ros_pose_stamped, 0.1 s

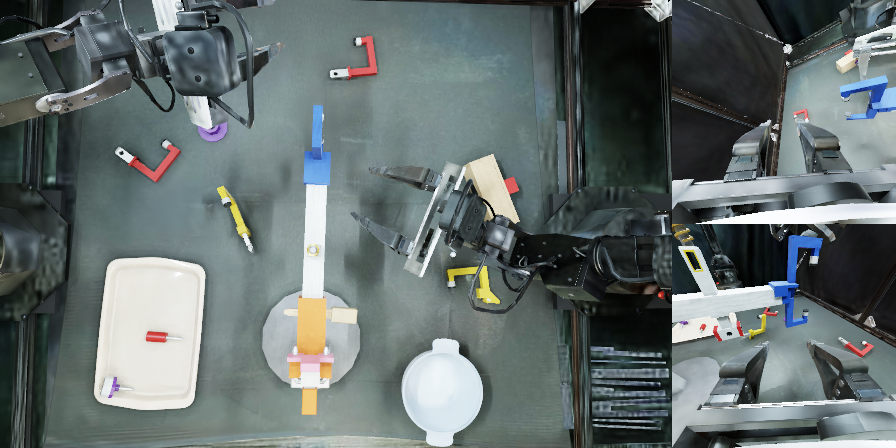R 76 -75 118, 38 91 -18, 92 -39 1, 57. L 236 45 253, 43 -80 -43, -82 -14 -56, 36. Camera -3 -2 699, 7 -5 -100, 0 -100 5
right_pose: {position: {x: 0.0756, y: -0.0748, z: 0.1181}, orientation: {x: -0.638, y: -0.427, z: -0.535, w: 0.351}}
right_gripper: {position: 0.0572}
left_pose: {position: {x: 0.2362, y: 0.0454, z: 0.2529}, orientation: {x: 0.543, y: -0.648, z: 0.522, w: 0.109}}
left_gripper: {position: 0.0356}

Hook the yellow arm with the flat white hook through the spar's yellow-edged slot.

right_pose: {position: {x: 0.0754, y: -0.0749, z: 0.1179}, orientation: {x: -0.639, y: -0.428, z: -0.535, w: 0.351}}
right_gripper: {position: 0.0577}
left_pose: {position: {x: 0.2387, y: 0.0538, z: 0.2522}, orientation: {x: 0.531, y: -0.700, z: 0.475, w: 0.054}}
left_gripper: {position: 0.0363}
